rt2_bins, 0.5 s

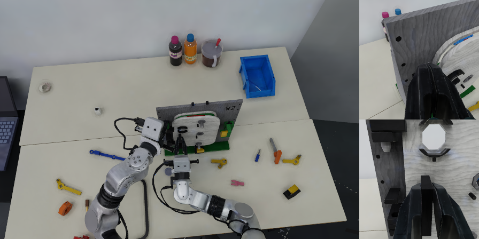R 414 11 176, 99 -3 14, -3 -100 -1, 10. L 432 52 281, 82 -45 -34, -48 -88 0, 0. Camera 79 22 1017, 44 -2 -90, -8 -100 -2

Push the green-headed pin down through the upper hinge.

0 128 128 128 128 128 128 255 117 146 135 111 128 128 159
